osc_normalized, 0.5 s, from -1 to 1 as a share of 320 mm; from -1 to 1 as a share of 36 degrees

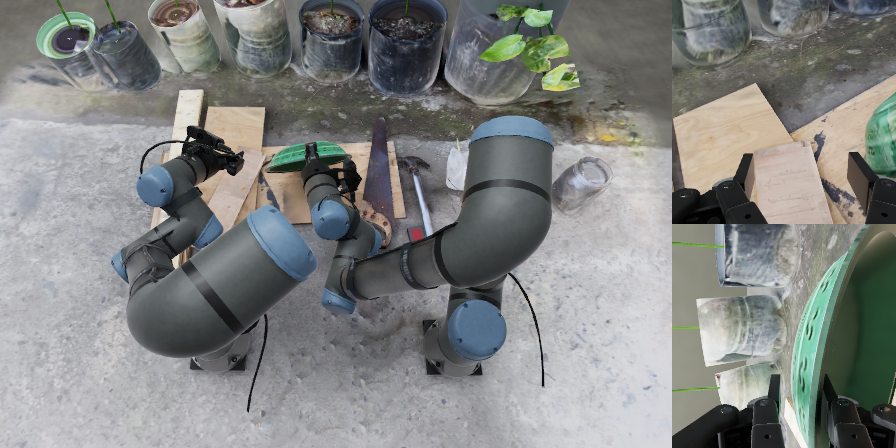R 455 82 230, 90 21 -39, -37 -10 -92, 27. L 468 299 214, 78 -26 -57, -40 -90 -15, 67. Camera -196 4 1071, 46 0 -89, 2 -100 1

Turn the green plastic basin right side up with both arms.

[0.074, -0.013, 0.023, 0.087, 0.105, -0.025, 0.99, 0.037, -0.061, 0.032, 0.113, -0.099, -0.183, -0.54]
